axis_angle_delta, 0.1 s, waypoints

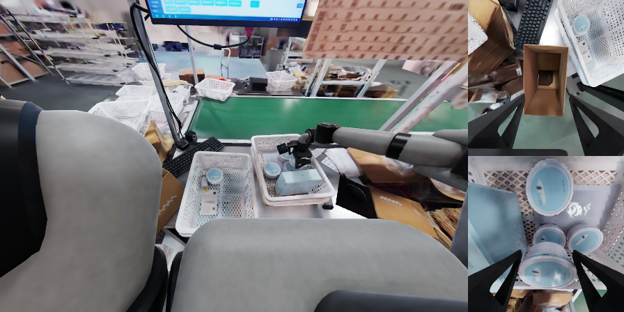R 505 -252 186, 6 -1 -100, 100 8 6, 86. L 310 438 348, 30 -15 -94, -44 -90 1, 77. Base. Camera 64 62 677, 69 -1 -73, 0 -100 2

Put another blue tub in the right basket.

right position: 0.0 0.3 -2.9; rotation: 0.55 0.70 0.46 0.5; gripper: 8.0
left rotation: -0.16 0.53 0.83 0.3; gripper: 7.8
base: 0.0 0.0 0.0
